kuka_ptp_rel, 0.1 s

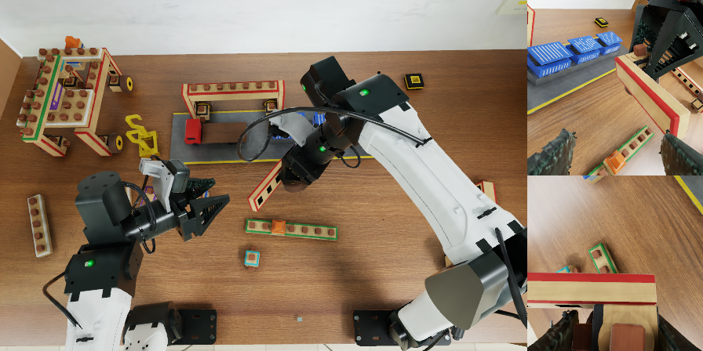R joints 27 104 99 -76 -26 -23, 293 -11 207, -8 45 -89, 78 -53 -34, 42. L joints 6 48 35 -24 60 8, 240 131 239, 50 -81 -30, -70 -59 41, 53. Camera 60 36 785, 36 1 -93, 0 -100 -1

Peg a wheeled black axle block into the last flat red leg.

R: GRIP(0.0)
L: PTP_REL {A1 -0.18, A2 -1.00, A3 -1.24, A4 2.00, A5 -0.01, A6 2.62}
L: GRIP(53.1)
